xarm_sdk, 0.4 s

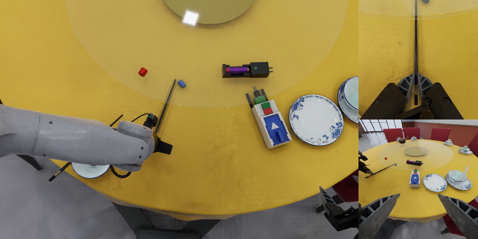R 247 -400 204, 75 30 -59, 36 -93 -1, 82. L 358 50 17, 30 -7 -95, -23 -97 0, 5. Camera 130 -48 940, 31 3 -95, 8 -100 0
right.set_servo_cartesian([247.4, -399.5, 203.8, -178.7, -53.6, 20.0])
right.set_gripper_position(844)
left.set_servo_cartesian([358.4, 50.3, 17.2, -179.8, -18.0, -13.6])
left.set_gripper_position(54)

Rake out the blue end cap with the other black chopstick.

left.set_servo_cartesian([383.4, 44.1, 18.4, -179.8, -18.3, -13.7])
left.set_gripper_position(0)
